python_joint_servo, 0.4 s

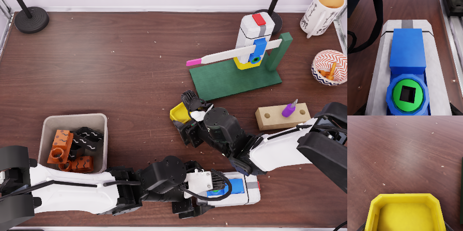R joints 50 122 48 44 9 6, 335 -38 17, 67 55 -50, 63 -77 0, 73. L joints -72 118 55 27 11 8, 125 -85 36, 6 -82 -57, -100 -8 0, 74. Camera 3 0 723, 43 0 -90, 0 -100 0
right.servo_j([0.876, 2.132, 0.846, 0.760, 0.165, 0.102])
right.gripper.move(0.073)
left.servo_j([-1.253, 2.053, 0.958, 0.472, 0.194, 0.142])
left.gripper.move(0.074)

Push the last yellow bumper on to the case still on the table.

right.servo_j([0.874, 2.132, 0.846, 0.760, 0.162, 0.102])
right.gripper.move(0.031)
left.gripper.move(0.032)
